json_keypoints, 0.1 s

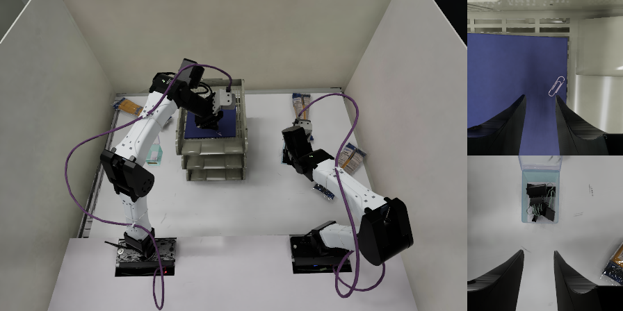R 308 -228 141, 71 -13 -69, -17 -99 1, 29. L 364 47 270, 9 -67 -74, -99 -2 -10, 28. Camera -169 -6 968, 50 0 -86, -2 -100 -1
{"right": {"points": [222.6, -211.8, 224.0, 312.4, -203.3, 141.1, 304.0, -251.7, 141.5]}, "left": {"points": [353.5, 127.2, 358.2, 340.4, 46.2, 267.3, 388.5, 47.3, 272.4]}}

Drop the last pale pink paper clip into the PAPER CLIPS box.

{"right": {"points": [222.8, -211.8, 223.8, 312.6, -203.4, 141.0, 304.2, -251.5, 141.4]}, "left": {"points": [350.4, 122.5, 348.1, 329.1, 41.4, 258.9, 377.6, 40.9, 261.0]}}
